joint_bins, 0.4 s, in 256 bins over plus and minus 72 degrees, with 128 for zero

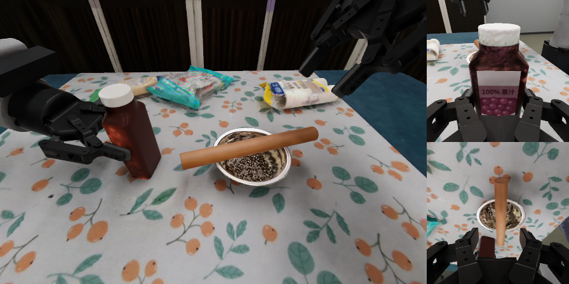R joints -14 -1 12 -140 36 122 2, 427 -167 170, -16 50 -85, -96 -29 0, 58. L joints 15 29 -3 -134 -64 102 119, 399 121 77, -14 -94 -30, -99 15 -1, 58. Camera 185 -15 270, 73 1 -68, 1 -100 -1

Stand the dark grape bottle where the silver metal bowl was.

128 128 128 128 128 128 128 173 128 128 128 128 128 128 128 54
